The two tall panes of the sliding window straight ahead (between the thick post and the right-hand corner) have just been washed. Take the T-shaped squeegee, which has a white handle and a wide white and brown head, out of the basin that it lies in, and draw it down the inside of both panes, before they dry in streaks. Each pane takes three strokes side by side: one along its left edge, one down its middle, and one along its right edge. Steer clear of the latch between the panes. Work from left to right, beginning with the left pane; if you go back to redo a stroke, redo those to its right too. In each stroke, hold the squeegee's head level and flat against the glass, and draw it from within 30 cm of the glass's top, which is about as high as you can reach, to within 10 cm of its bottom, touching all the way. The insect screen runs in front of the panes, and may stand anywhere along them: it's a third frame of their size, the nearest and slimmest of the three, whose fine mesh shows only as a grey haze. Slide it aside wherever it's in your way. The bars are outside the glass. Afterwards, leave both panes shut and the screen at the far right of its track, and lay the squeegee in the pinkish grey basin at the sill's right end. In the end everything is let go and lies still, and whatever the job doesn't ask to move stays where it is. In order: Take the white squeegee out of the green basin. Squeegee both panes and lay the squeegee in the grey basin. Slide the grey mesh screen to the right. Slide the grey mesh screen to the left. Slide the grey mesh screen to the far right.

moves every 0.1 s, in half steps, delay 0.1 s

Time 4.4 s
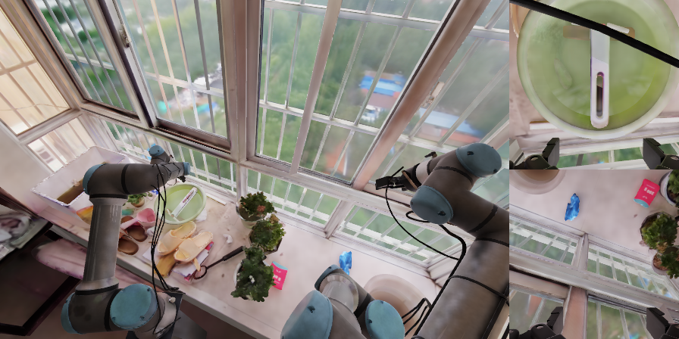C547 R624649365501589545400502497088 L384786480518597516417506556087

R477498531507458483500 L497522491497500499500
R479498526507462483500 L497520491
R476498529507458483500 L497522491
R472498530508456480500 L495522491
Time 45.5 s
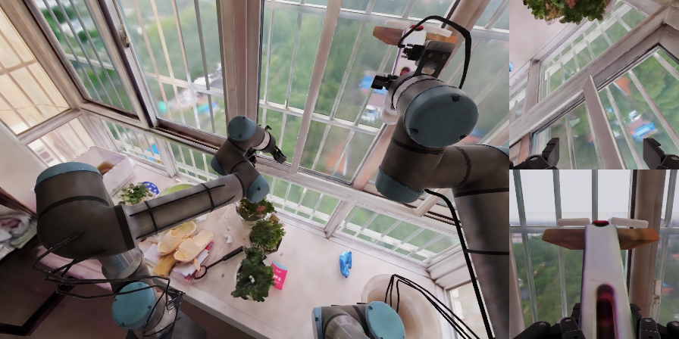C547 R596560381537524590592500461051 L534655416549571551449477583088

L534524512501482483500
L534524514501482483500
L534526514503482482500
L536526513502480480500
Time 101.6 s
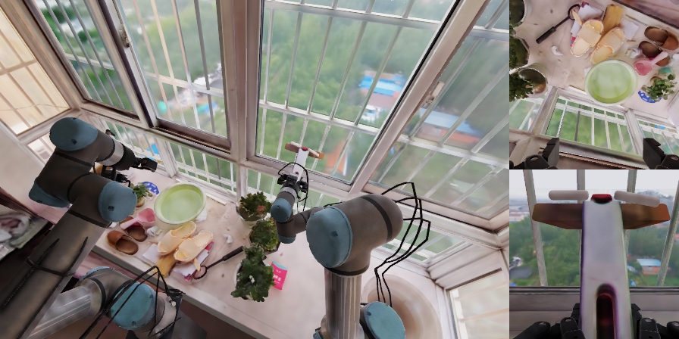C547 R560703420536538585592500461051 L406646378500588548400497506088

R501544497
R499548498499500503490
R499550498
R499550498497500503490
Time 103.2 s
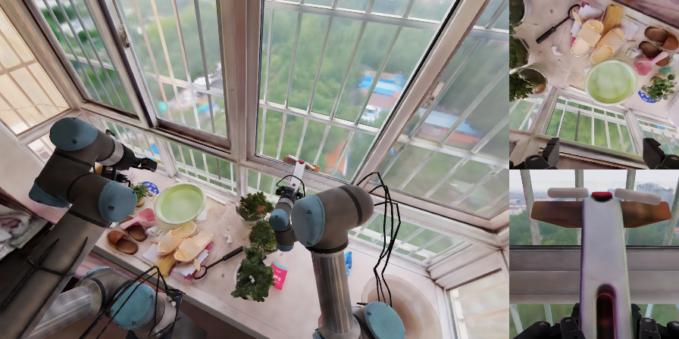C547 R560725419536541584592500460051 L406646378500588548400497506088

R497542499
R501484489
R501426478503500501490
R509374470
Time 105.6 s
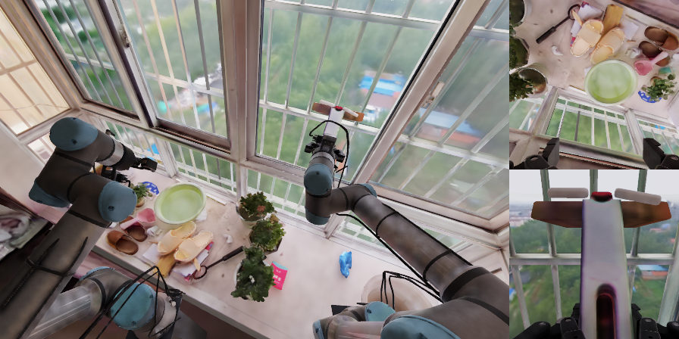C547 R578635408537534586592500461051 L406646378500588548400497506088

R539334485
R542320482506500498490
R533358485
R533354485
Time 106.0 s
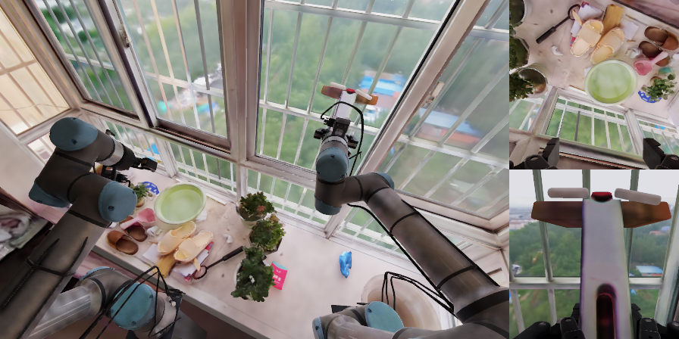C547 R583615406537532587592500461051 L406646378500588548400497506088

R535350484506500498490
R539334485
R543320484
R533358485
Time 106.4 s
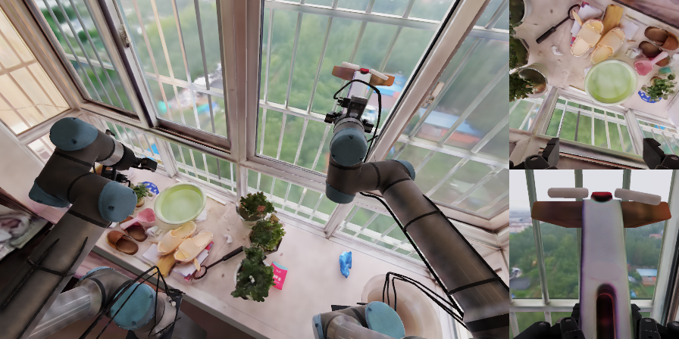C547 R587597405538530588592500461051 L406646378500588548400497506088

R533354485504500499490
R536350488506500498490
R542334492506500498490
R549322501506500498490
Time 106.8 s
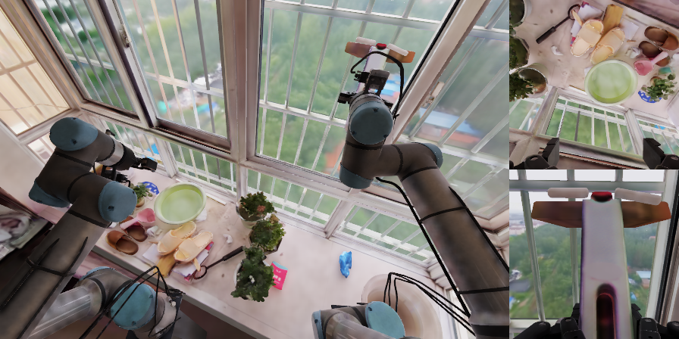C547 R591579404538529588592500461051 L406646378500588548400497506088

R539360504
R544358511504500499490
R532400508
R523430507
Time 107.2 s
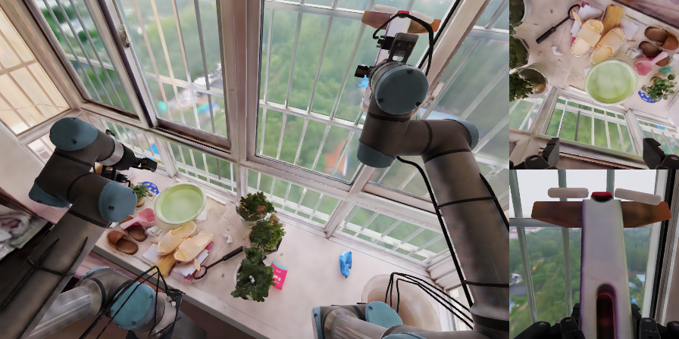C547 R597560404538527589592500461051 L406646378500588548400497506088

R514460504
R507480502
R503490501
R501496502
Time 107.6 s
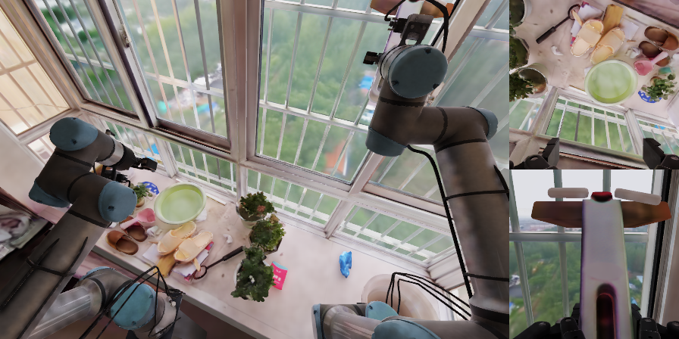C547 R598556405538526589592500461051 L406646378500588548400497506088

hold
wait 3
R503502508498500501490
R508504516494500502490
R507514515
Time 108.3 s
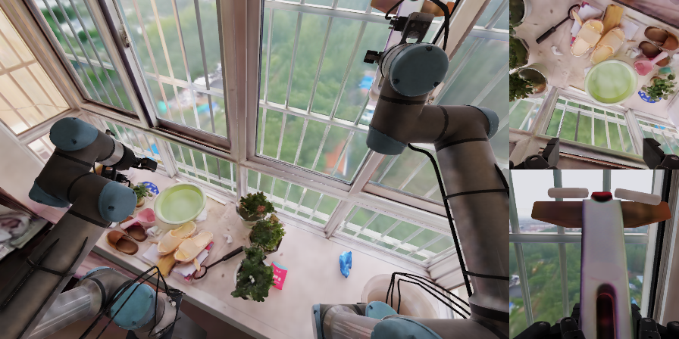C547 R599556406538527588592500461051 L406646378500588548400497506088

R506526513
R504536507
R501544504
R500548500498500501490
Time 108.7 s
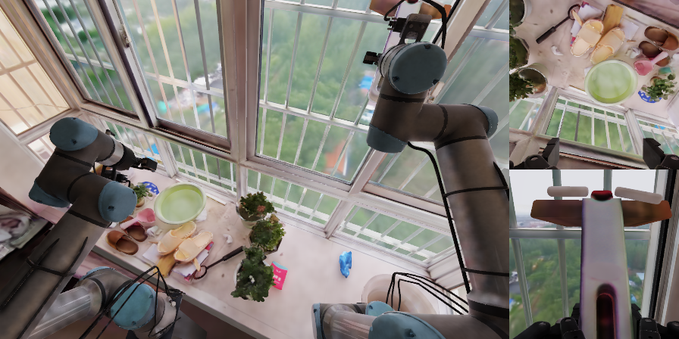C547 R599559407538529588592500461051 L406646378500588548400497506088

R499550498
R499550496496500501490
R499550496
R499542496
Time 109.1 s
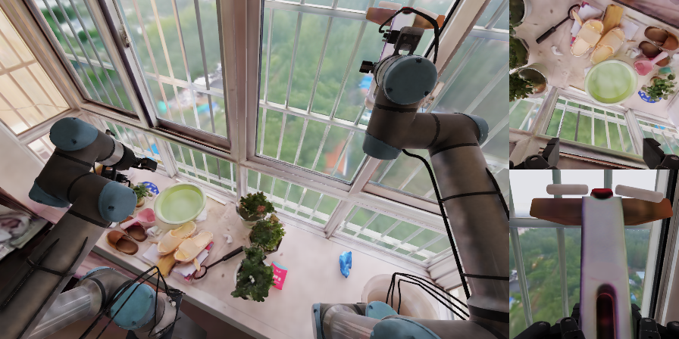C547 R599565407538530588592500461051 L406646378500588548400497506088

R499542496
R499542496
R499544496
R499546496499500503490
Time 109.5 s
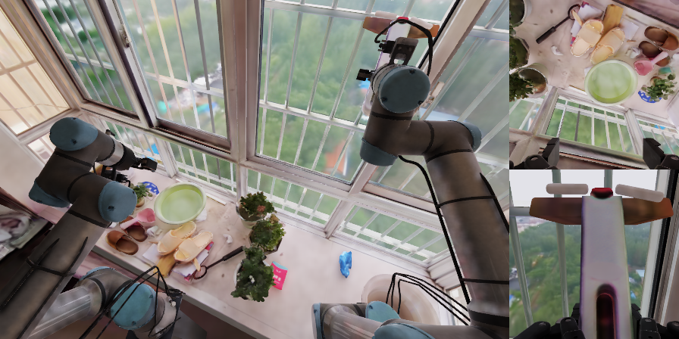C547 R599571407538531587592500461051 L406646378500588548400497506088

R499548496
R499548496
R499550498498500501490
R501550497
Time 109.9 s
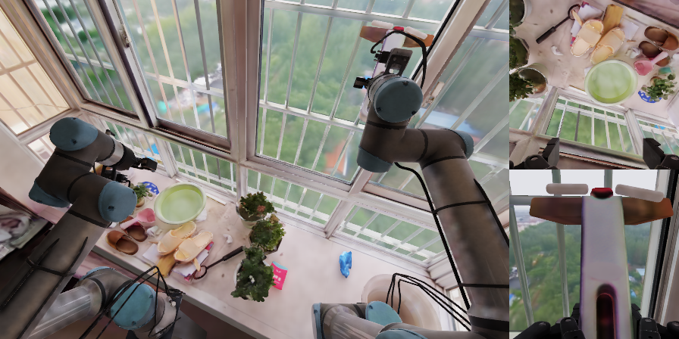C547 R599576407537532587592500461051 L406646378500588548400497506088

R501542497
R501542497498500501490
R499542496
R499544496496500501490
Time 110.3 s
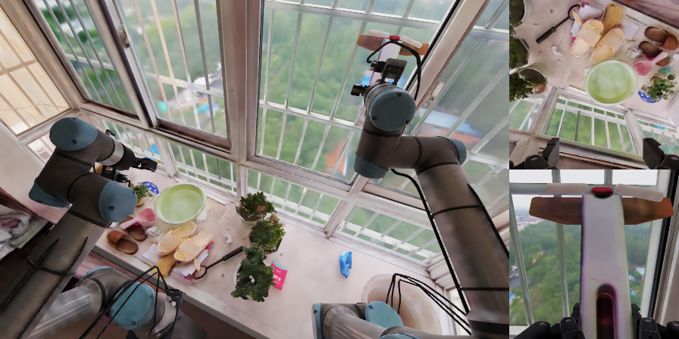C547 R599582407537532587592500461051 L406646378500588548400497506088

R499546496
R499548496
R499548496
R499550496499500503490
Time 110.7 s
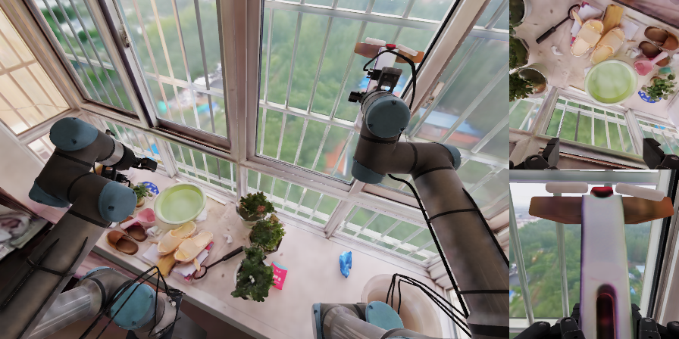C547 R599588406537534587592499461051 L406646378500588548400497506088

R499550496
R499542496
R499542498498500501490
R499542498
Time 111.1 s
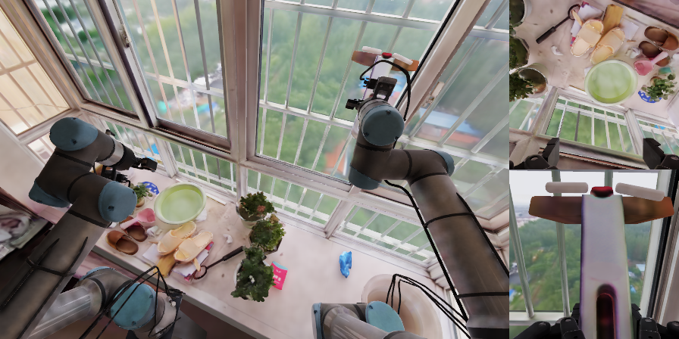C547 R599593406537534586592500461051 L406646378500588548400497506088

R499544498498500501490
R499546496
R499548496496500501490
R499548496
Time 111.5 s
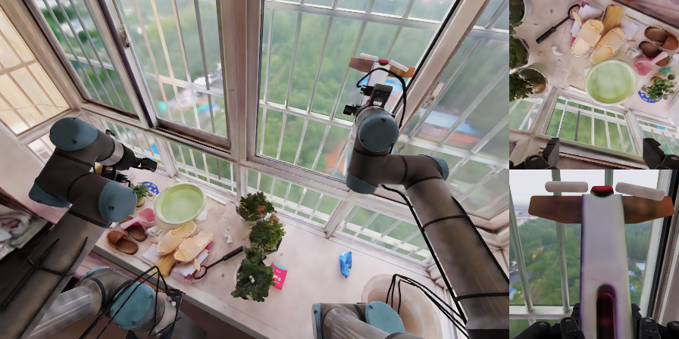C547 R599598406537535586592500461051 L406646378500588548400497506088

R499550496
R499550496
R499542496
R499542496499500503490
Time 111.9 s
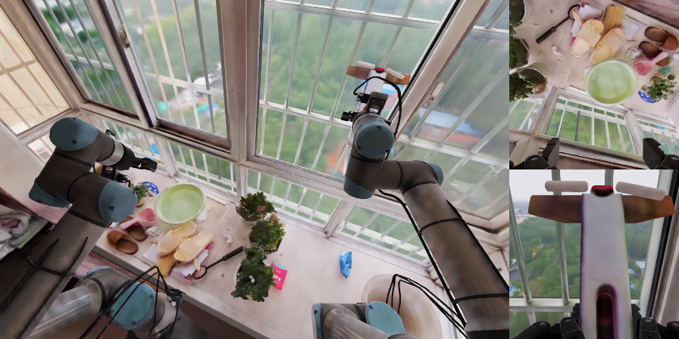C547 R599605406537536586592499461051 L406646378500588548400497506088

R499542496
R499544498
R501546497
R501548497498500501490
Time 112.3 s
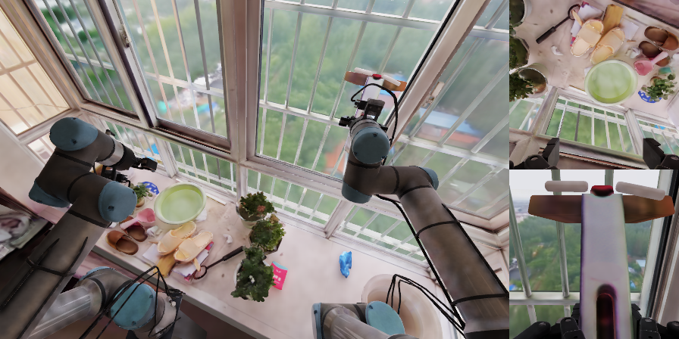C547 R599610406536537585592500461051 L406646378500588548400497506088

R501550497
R499550496496500501490
R499550496
R499542496
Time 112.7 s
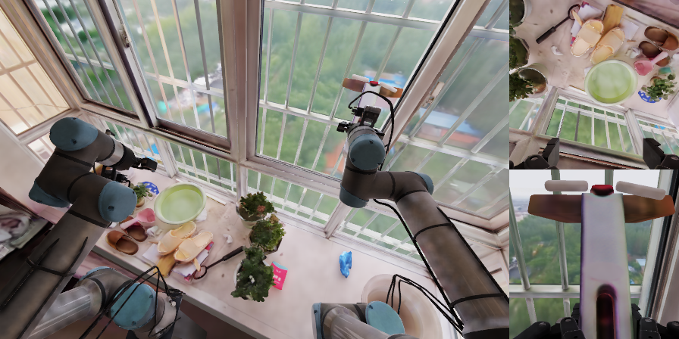C547 R599615406536538585592500461051 L406646378500588548400497506088

R499542498
R499542498
R499546498498500501490
R499550498
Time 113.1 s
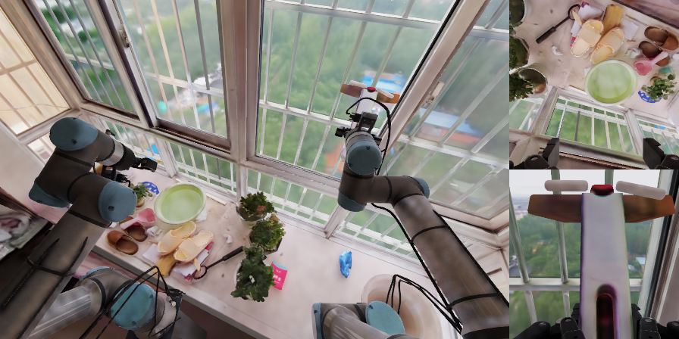C547 R598620406536539585592500461051 L406646378500588548400497506088

R499552498496500501490
R499552498
R499552498
R499552498
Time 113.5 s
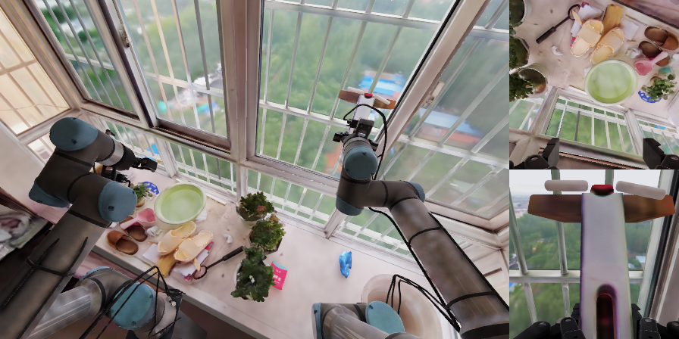C547 R598626405536540584592499461051 L406646378500588548400497506088

R499544498
R499544498499500503490
R499544498
R499546498497500503490
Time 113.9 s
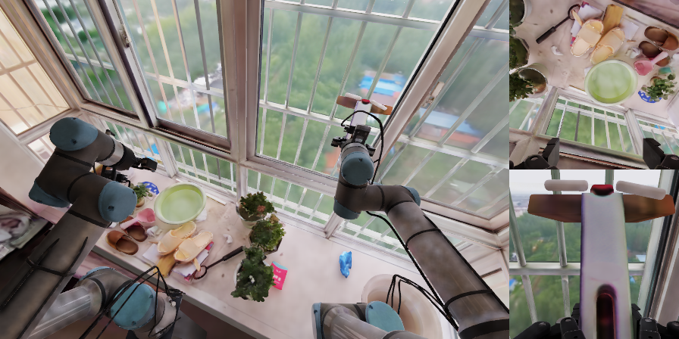C547 R598632405536541584592500461051 L406646378500588548400497506088

R499548498
R499550498
R499552498
R499552498496500501490
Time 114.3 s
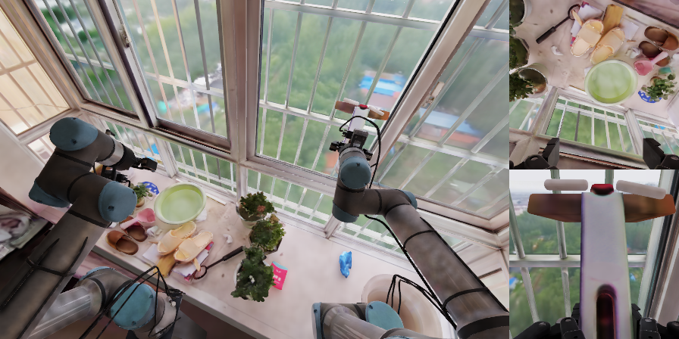C547 R598637405536542584592500461051 L406646378500588548400497506088

R501552497
R501544497
R501544497
R499544498
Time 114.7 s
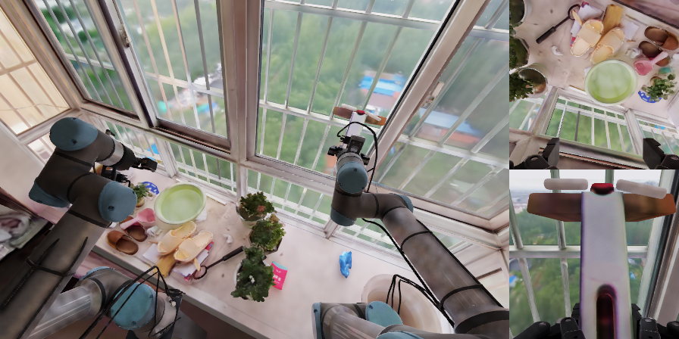C547 R598643405535543583592500461051 L406646378500588548400497506088

R499548498498502501490
R499550498
R499550498496502501490
R499552498
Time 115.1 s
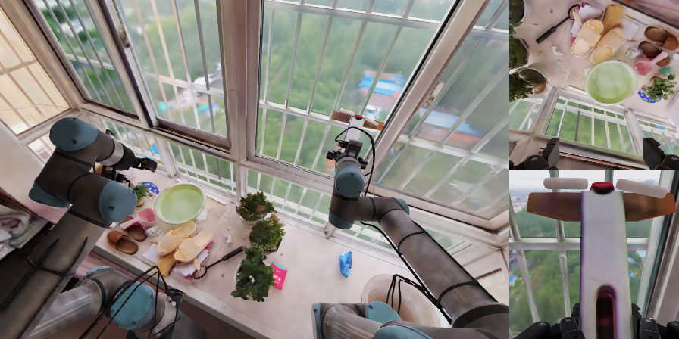C547 R598648405536544583592500460051 L406646378500588548400497506088

R499552498
R499552498
R499544498
R499544498498500501490
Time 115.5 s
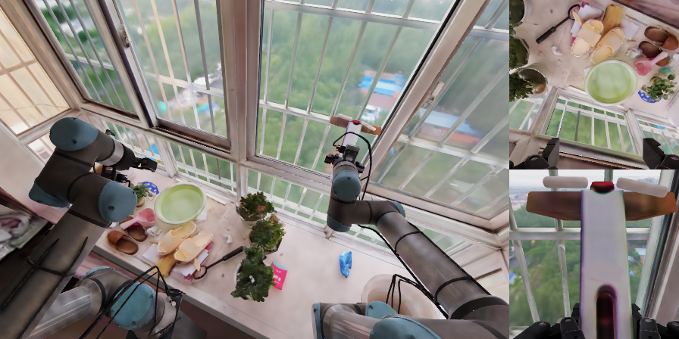C547 R598654405536544582592500460051 L406646378500588548400497506088

R499544496
R499546496497500503490
R499548496
R497550499
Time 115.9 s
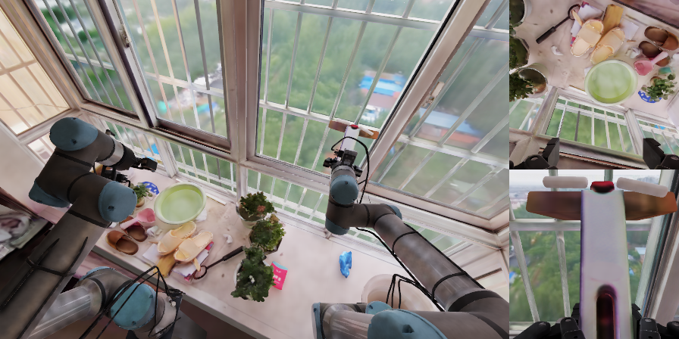C547 R598659405535545582592500460051 L406646378500588548400497506088

R499552498
R499552498496500501490
R499552498
R499544498
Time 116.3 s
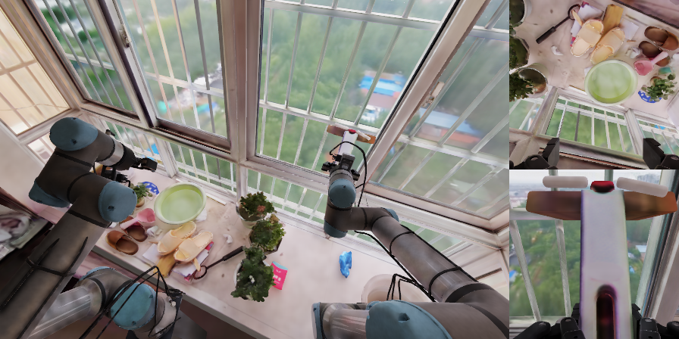C547 R598665404535546581592500460051 L406646378500588548400497506088

R499544498
R499544498
R499546498
R499548496498500501490
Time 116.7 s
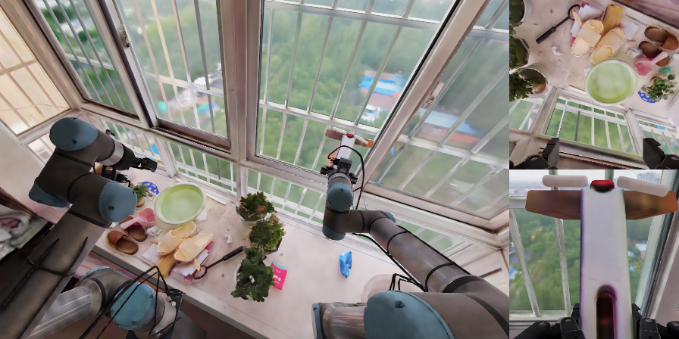C547 R598670404535547581592500460051 L406646378500588548400497506088

R499550496
R499552496496500501490
R499552496
R499552498
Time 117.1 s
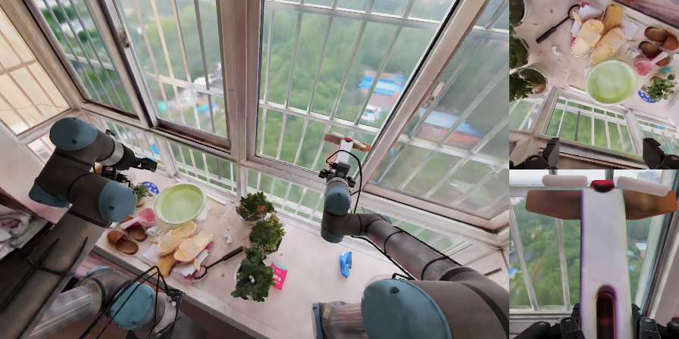C547 R598676404535548580592500460051 L406646378500588548400497506088

R499542498
R499542498499500503490
R499544498
R501546497497500503490
